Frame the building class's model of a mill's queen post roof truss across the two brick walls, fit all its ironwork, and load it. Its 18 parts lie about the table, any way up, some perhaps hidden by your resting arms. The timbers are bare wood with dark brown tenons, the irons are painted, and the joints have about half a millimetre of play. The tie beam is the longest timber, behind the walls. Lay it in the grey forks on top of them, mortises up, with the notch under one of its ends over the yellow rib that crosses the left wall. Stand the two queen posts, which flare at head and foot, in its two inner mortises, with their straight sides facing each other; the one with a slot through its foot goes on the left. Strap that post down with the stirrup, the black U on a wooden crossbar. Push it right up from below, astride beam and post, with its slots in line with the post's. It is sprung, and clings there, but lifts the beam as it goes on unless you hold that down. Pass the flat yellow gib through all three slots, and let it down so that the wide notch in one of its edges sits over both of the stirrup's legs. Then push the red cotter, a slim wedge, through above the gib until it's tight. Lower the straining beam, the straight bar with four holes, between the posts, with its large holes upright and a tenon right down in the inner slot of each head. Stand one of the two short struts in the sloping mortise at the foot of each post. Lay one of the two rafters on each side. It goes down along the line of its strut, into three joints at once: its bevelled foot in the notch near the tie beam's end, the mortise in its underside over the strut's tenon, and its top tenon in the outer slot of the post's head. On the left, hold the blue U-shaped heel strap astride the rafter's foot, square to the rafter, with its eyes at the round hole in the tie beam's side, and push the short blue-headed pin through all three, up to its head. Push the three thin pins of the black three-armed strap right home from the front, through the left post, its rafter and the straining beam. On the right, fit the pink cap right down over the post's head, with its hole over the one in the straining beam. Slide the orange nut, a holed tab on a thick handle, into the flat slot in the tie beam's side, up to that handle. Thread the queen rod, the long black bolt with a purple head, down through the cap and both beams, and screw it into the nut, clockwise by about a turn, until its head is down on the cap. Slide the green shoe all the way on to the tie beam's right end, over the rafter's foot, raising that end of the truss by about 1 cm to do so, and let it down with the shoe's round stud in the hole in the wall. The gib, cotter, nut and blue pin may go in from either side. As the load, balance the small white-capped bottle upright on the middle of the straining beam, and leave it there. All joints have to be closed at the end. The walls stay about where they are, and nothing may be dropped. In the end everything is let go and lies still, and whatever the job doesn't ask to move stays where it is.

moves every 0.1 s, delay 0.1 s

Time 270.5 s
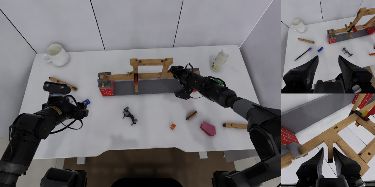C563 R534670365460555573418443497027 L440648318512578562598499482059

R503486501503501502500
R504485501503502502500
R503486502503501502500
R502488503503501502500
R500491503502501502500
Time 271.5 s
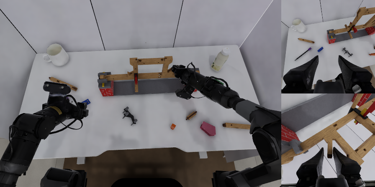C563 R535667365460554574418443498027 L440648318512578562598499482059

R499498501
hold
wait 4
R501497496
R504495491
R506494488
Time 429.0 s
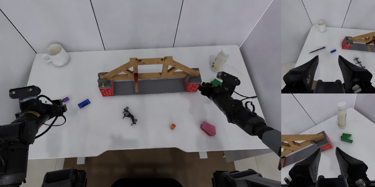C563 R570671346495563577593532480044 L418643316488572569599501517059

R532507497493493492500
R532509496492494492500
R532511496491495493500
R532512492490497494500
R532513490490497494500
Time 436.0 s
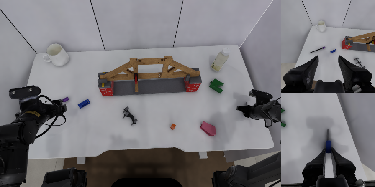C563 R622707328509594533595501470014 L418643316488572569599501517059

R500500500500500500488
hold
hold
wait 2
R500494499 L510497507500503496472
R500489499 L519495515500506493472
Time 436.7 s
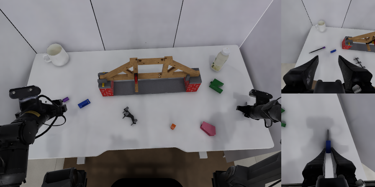C563 R622707328509594533595501470014 L419643316488571569599500517053

R493478505502498501490 L529490521501509490486
R486468513504495501490 L535491524500511489500
R482463518505493501490 L537491525500511489500
R476464520505492501490 L538491524500511488500
R473467520505492501490 L539490524500511488500
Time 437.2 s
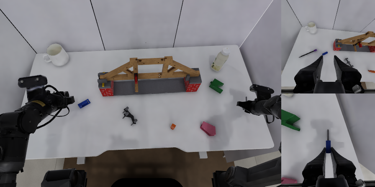C563 R618697332507592538597503475014 L430639324505571570599487505032

R471468520506491501490 L540489524501511488500
R481478513504494501490 L527492517501508492500
R479478512504494501490 L528492516501508491500
R474476513505493502490 L533492518500509490500
R468471516506491502490 L540488520501510489500
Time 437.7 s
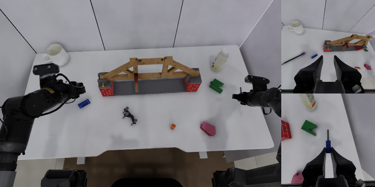C563 R609688339502590544599505485014 L443637331524571567596474493032

R466469516507490502490 L542488520501510488500
R465469515507490502490 L543488520500510488500
R464469514507490503490 L543488519500510488500
R463470511507490503490 L543488518500509488500
R462469509507489503490 L544488516500509488500
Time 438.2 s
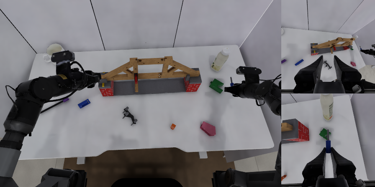C563 R596677346493585552600509498014 L460633338543566561589459481032

R462469508507489503490 L544488515500509488500
R461469507507489503490 L545489514500509488500
R461469505507489504490 L545489513499509488500
R461470503507489504490 L545489512499509488500
R461469501507489504490 L545489511499508488500
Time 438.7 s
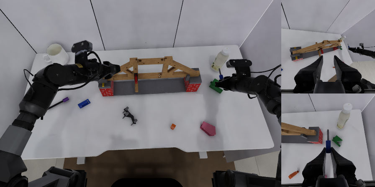C563 R580666349482580557598512513014 L478629343560559554579445472032

R460469499506489504490 L546490510499508488500
R461469498506489504490 L546490509499508488500
R461469496507488504490 L546491508498508488500
R461469494507488504490 L546491507498507488500
R461468493507488505490 L546492506498507489500
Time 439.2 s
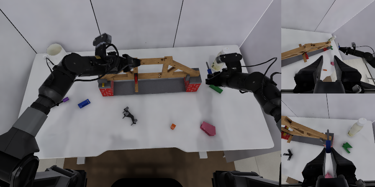C563 R565656349469574560594516529014 L496626347574550545565432466032

R461468490506488505490 L546493504498507489500
R462468488506488505490 L547494503498507489500
R463470488506489505490 L545494503497506490500
R474477491505492503490 L532495502498504493500
R478479491504493503490 L527497501498503494500
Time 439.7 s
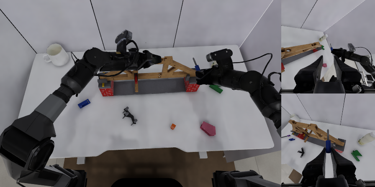C563 R550645346456567560588518544014 L514625348584541536552423464032

R480480490504493503490 L526498501498503494500
R480480490504493503490 L526498501499503494500
R482482490504493503490 L523498500499503495500
R486485492503495502490 L518498500500502496500
R488486493503495502490 L516498500500502497500
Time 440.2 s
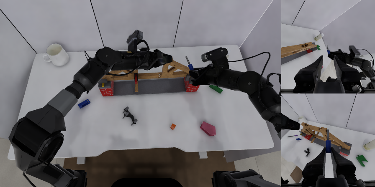C563 R543640343450563559584519551014 L523625348588536532546419465032

R490487493502496502490 L514499500
R491488493502496502490 L513499500
R491488493502496502490 L512499500500501498500
R490488494503496501490 L512499500
R491488494503496501490 L512499500
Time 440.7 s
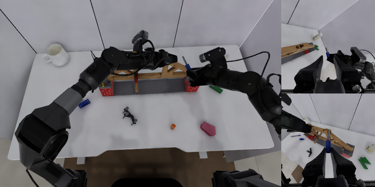C563 R540638342446561558582520554014 L527626349589535530544418464032

R493489495502497501490 L509499500
R496491496 L506499499
R497492497 L504498499
R498493497 L504498499
R498493497 L504498499
R498493497 L504498499
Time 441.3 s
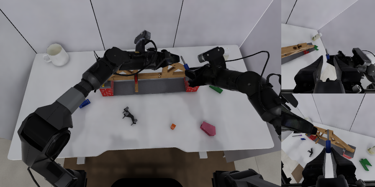C563 R538636341445560558580520556014 L529626349589534530544418464032

R498494497 L504499499
R499496498 L502499500
hold
hold
hold
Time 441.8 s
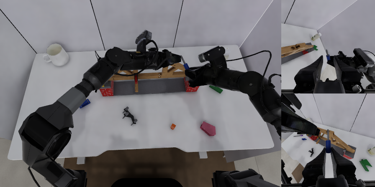C563 R538635340444559558580520557014 L529625349589534530543417464032

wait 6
L507505503495499496488
L512509505491498494488
L513510505489498493494
L513508504493499496500
L511504503497500498500
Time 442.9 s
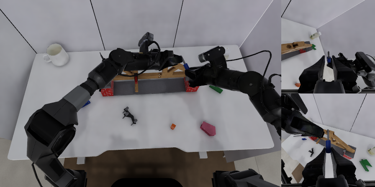C563 R538635340444559558580520557014 L533629350590532529539412473020

L509501502
L508501501
L508502502
L508502502
L506502501
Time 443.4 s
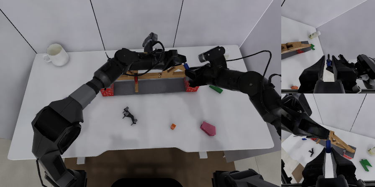C563 R538635340444559558580520557014 L536630351591531528538411474020

L505502501
L504502501
L503502501
L502501500
hold
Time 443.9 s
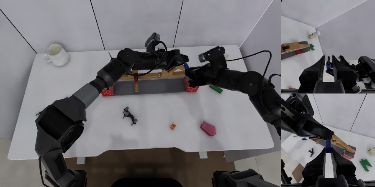C563 R538635340444559558580520557014 L538630352591530528538411475020

hold
hold
L500501499501500501479
L500501499501500501479
L499501500501500501494
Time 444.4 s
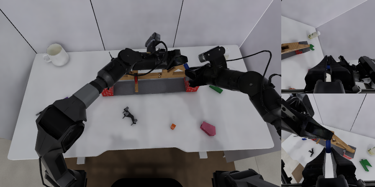C563 R538635340444559558580520557014 L539630352591530528538411475006

L500501499501500500495
L500500499501500500495
L500501499501500500495
L500501499
hold
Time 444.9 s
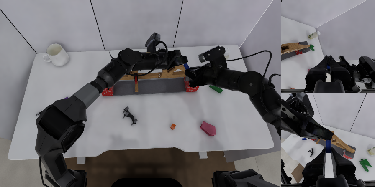C563 R538635340444559558580519557014 L539630352591530529538411474005

hold
hold
hold
R499501500500501500514 L490504507502499504495
R499501500500500500514 L481507515503498508495
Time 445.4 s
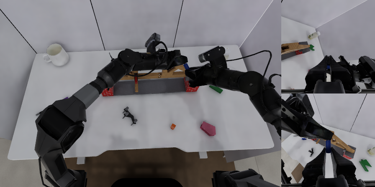C563 R538635340444559558579519558015 L538630352591530529538411474005

R500500500500500500510 L469508520503495510495
R501500501 L460505523500492509495
L458501522499491508495
L463490510493490500495
L470482498488490493495
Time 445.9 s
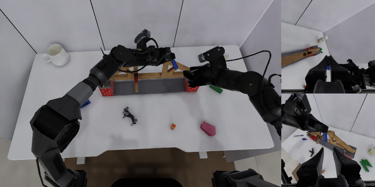C563 R537635340444559558579520558026 L527634359584540537551418474005

R501501501 L475480483483491488495
R501501501 L478481472480492486495
L477492467482495490495
L476502467485498496495
L475510467488500500495
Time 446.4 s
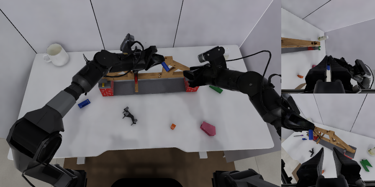C563 R537635340444559558579520558026 L516630351583539539544410496005

R503498498 L475515468490501503495
R506495495 L475518468491502505495
R509492492 L475520469492503507495
R509492489 L475523471492504507495
R509492488 L475525473492503508495
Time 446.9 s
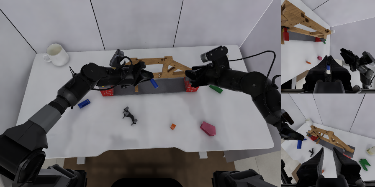C563 R539633340444559558580519557026 L508637339581548533549413505005

R509492489 L475526474492503508495
R494497491499499502500 L474528477491502508495
R478501494499499505500 L473530480490501508495
R468505496499499508500 L472531481489500508495
R477506497498500506500 L481520487492499505495
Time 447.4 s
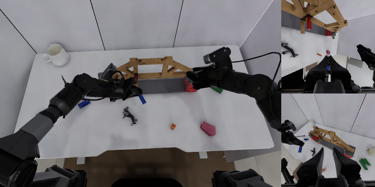C563 R537630336442557558579521558026 L496651329575561524560421512005

R474511499498501506514 L481520489491498505495
R468517499497502506514 L478524490489497505495
R462522499497502507507 L474530489486496506495
R474518500497502505500 L480522491489497504495
R474518498497502504500 L481522492488496504495
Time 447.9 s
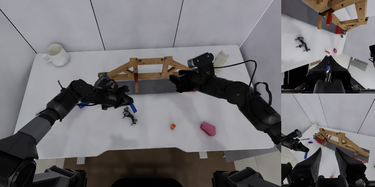C563 R524634336438552558577528558040 L488662324569570519566428521005

R470521495497502504500 L478527493486495504495
R464525493497502505500 L474533492483493504495
R464529490497502504500 L476532492484493504495
R466529487497503503500 L479528493485493503495
R467529485498503503500 L480524494486494503495
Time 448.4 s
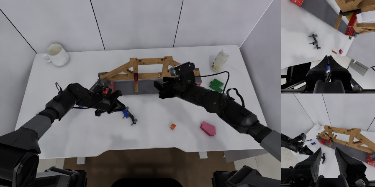C563 R511642333436549559576533556040 L479673322564576513569437536005

R479520490498502502500 L486516495489495502495
R481521488500502500500 L489512495490496501495
R479524484 L491511495491496500495
R474529479500503500500 L490512495490496500495
R483522485 L492509496492497500495
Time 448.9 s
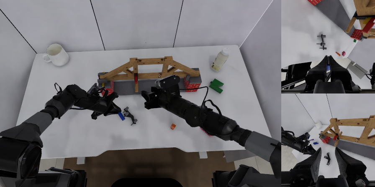C563 R500650327436547560577536554040 L474679321561579509568442545005

R486522483501502499500 L495505496494498500495
R485524479502502499500 L498502496495498500495
R480529473503502499500 L498502497495498500495
R486522481 L498502497495498500495
R489520479504501498500 L498501497496499499495
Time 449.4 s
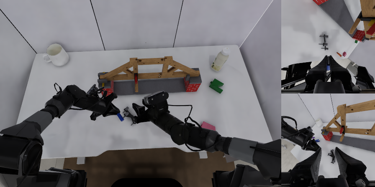C563 R492659319437546563578534552040 L473681320560579507568444547005

R489522475505501499500 L499501498497499499495
R488525470506501499500
R492520478504501499500
R494516481505501499500
R494514482506500499500
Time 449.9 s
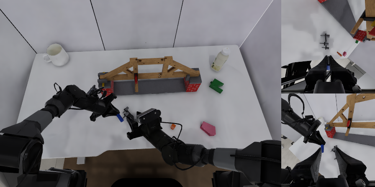C563 R487666309438541567579529555040 L472681320561579505567445549005

R494515482506500500500
R495514484505500500500
R497511487505500500500
R499508492503500499500
R498508496502499499500
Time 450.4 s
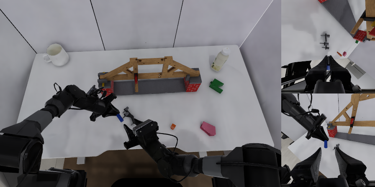C563 R484670303438536570579525557040 L472681320561579505567445550005

R496509498502499499500
R494509499
R492508498503498500500
R490506498503498501500
R491503498503498501500
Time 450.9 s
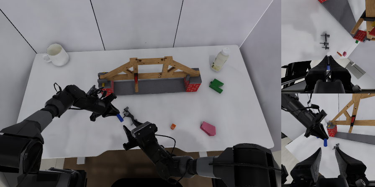C563 R483673303439535571579523557040 L472681320561579505567445550005

R494501497
R496500497
R496500497
R497501497
R497501498
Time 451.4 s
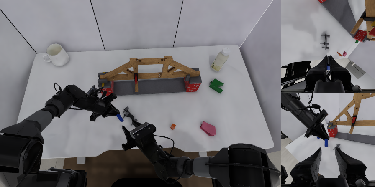C563 R482673303439533572579522557040 L472681320561579505567445550005

R497501498
R498501499
hold
hold
hold
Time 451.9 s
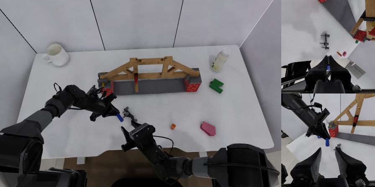C563 R481674303438533571578522559040 L472681320561579505567445550005

hold
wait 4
R495502505499500499488
R490504510499500499488
R489506511499500499494
R491508511
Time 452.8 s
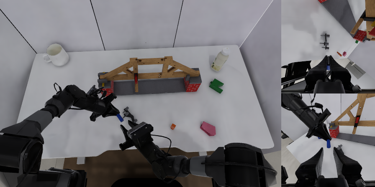C563 R479673303437532571578523559029 L472681320561579505567445550005

R493508509
R495506507
R496505506
R496505506
R496506507
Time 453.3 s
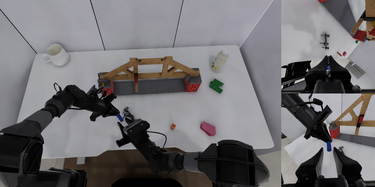C563 R476675307437532571578522559029 L472681320561579505567445550005

R497505505
R498505505
R498504505
R499504504
R500503502
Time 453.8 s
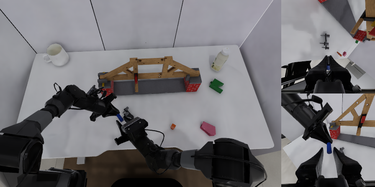C563 R474676309437533571578521559029 L472681320561579505567445550005

R500503501
R501503501
R501503501
R501503501
hold
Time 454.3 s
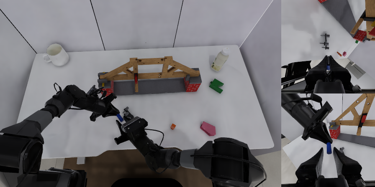C563 R474677309438533571578522559029 L472681320561579505567445550005

hold
hold
R500500500500500500472
R500500500500500500472
R500500500500500500487
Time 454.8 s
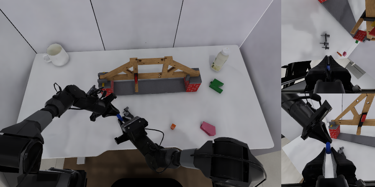C563 R475677310438534571578522559014 L472681320561579505567445550005

R500499500500500500488
R500499500500500500488
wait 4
R500493494496500503490 L500500500500500500514
R500486488492500505490 L500500500500500500513
R501476480487499508490 L500500500500500500509
R502469475484499511490
R503477480487499508490
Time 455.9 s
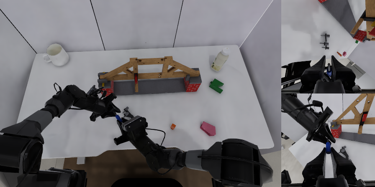C563 R474672306435536567576531557014 L472681320561579505567445550017

R505478480487497508490
R507474478486495509490
R506479482489496507490
R508475482489494507490
R512472481490491506490
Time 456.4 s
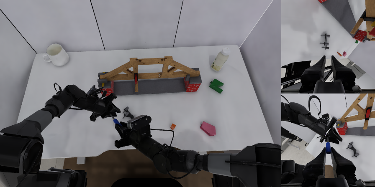C563 R475660298427538557568551553014 L472681320561579505567445550017

R512474482490491506490
R519475486493490503490
R527476488495489501490
R530477488497489500490
R536486493499491496490
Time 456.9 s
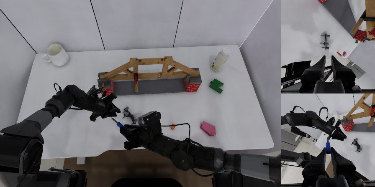C563 R481648292418539542557562554014 L472681320561579505567445550017

R541494498502493492490 L500499500
R542500502503495490490
R542504506505498488490
R543508509506500487490
R543510511505503486490
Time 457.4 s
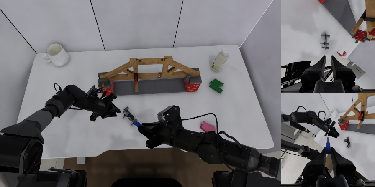C563 R498645293419546536558555560014 L472681320561579505567445550017

R543510514505505486490 L496495500
R542509516505507487490 L493491499
R541509517504507488490 L491488499
R542508517504508488490 L490487499
R542507517504509488490 L489486498
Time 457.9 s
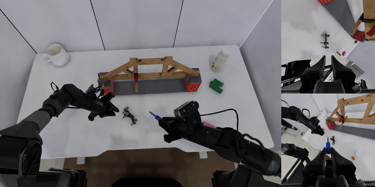C563 R515648299432557546572540557014 L471679320561579505566445551017

R542507516504509488490 L489487498
R542505516503510489490 L483487502499497500500
R543504515502510489490 L476488505496493500500
R542503514502510489490 L472489507495490499500
R543502513502510489490 L474493507494489499527
